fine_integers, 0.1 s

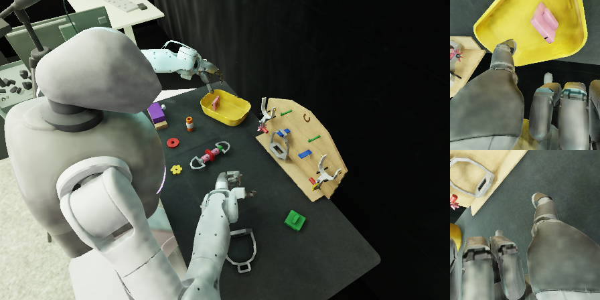R 426 -148 87, 96 -4 -26, -3 -100 4, 78, tips -60 -52 201, -59 -145 201, -27 -79 96, -7 -82 91, 12 -87 82. L 574 371 134, 10 -17 -98, 82 57 -1, 72, tips -60 54 197, -60 140 198, -26 79 97, -7 82 92, 11 86 82. Camera 86 -554 926, 32 54 -78, 86 -51 0
42597,-14836,8745,24592,8,18744,7774,-6050,-5238,20142,-5895,-14455,20051,-2708,-7866,9593,-668,-8185,9137,1240,-8700,8220,57355,37149,13446,13812,26265,-1552,7212,-5965,5433,19696,-6000,13982,19750,-2643,7861,9669,-700,8158,9183,1134,8608,8215

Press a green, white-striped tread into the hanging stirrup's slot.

33082,-16934,6249,25171,539,18435,7996,-6023,-5306,20149,-5895,-14455,20051,-2708,-7866,9593,-668,-8185,9138,1240,-8700,8220,57375,37157,13476,13825,26260,-1559,7511,-5959,5448,19698,-5996,13972,19751,-2640,7857,9675,-700,8157,9183,1132,8612,8212
